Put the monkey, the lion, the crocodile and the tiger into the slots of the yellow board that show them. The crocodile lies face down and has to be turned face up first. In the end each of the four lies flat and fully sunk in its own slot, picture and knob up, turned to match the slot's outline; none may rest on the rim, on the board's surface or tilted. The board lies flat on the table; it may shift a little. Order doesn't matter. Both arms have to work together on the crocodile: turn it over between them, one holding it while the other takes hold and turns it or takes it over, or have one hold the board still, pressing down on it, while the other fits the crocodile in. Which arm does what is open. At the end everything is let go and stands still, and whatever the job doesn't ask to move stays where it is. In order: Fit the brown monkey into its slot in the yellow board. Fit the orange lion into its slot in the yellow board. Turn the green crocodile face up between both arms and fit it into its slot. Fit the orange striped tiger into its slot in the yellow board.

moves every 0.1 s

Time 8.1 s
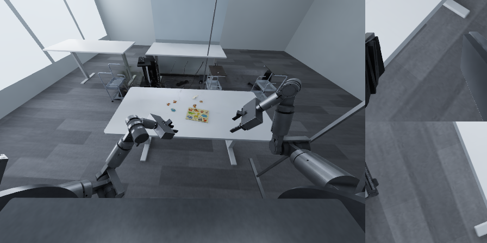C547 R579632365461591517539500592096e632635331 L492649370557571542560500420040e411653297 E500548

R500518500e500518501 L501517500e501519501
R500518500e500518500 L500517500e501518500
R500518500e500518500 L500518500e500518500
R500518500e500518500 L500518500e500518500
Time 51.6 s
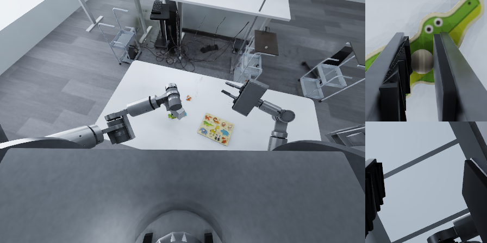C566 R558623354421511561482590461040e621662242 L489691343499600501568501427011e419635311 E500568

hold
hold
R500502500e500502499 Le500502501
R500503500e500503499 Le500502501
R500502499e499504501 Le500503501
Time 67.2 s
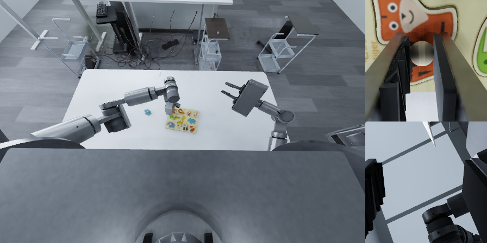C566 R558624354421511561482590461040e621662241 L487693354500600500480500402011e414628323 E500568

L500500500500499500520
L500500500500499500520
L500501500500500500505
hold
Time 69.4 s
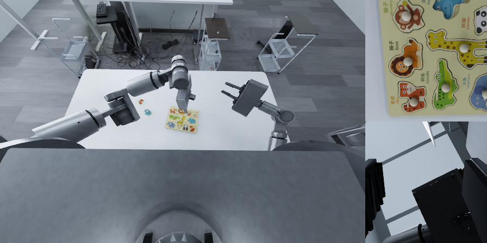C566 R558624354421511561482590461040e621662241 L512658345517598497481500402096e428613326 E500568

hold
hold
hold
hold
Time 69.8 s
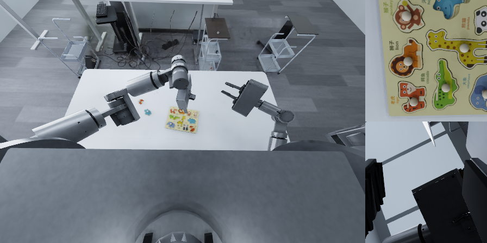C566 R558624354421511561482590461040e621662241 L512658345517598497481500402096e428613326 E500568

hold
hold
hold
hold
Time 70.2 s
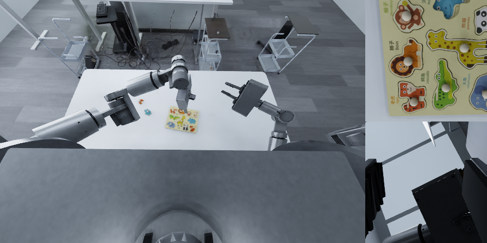C566 R558624354421511561482590461040e621662241 L512658345517598497481500402096e428613326 E500568

done
